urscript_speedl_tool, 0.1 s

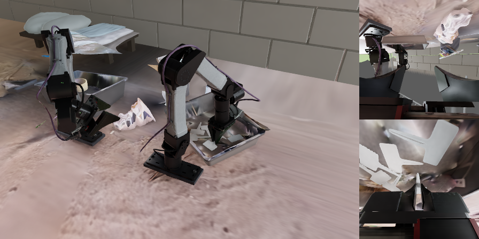R 145 740 958, 8 99 9, 67 1 -74, 12. L -261 593 934, 60 68 42, -52 -6 85, 87. Camera 790, 0 56 83, 100 1 0

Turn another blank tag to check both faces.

speedl(in_tool([0.000, 0.000, 0.000, 0.00, 0.00, 0.00]), a=5) # right
rq_move(255) # right
speedl(in_tool([0.000, 0.000, 0.000, 0.00, 0.00, 0.00]), a=5) # left
rq_move(0) # left
